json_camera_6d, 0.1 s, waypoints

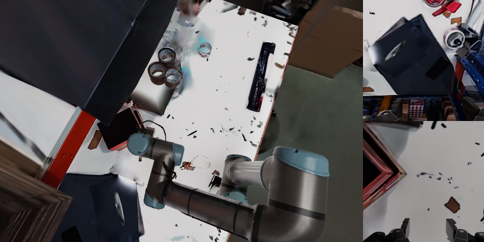R -149 148 935, -1 24 97, 97 23 -5, 58. L -294 527 540, -44 3 90, -40 89 -23, 87. Camera 1079, 0 -24 -97
{"right": {"position": [-0.149, 0.148, 0.935], "rotation": [0.234, -0.944, 0.234, 0.972, 0.229, -0.048], "gripper": 0.058}, "left": {"position": [-0.294, 0.527, 0.540], "rotation": [0.805, 0.461, 0.374, -0.403, 0.887, -0.226], "gripper": 0.087}}

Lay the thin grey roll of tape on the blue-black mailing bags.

{"right": {"position": [-0.037, 0.089, 0.938], "rotation": [0.390, -0.894, 0.223, 0.921, 0.378, -0.093], "gripper": 0.058}, "left": {"position": [-0.294, 0.527, 0.540], "rotation": [0.805, 0.461, 0.374, -0.403, 0.887, -0.226], "gripper": 0.087}}
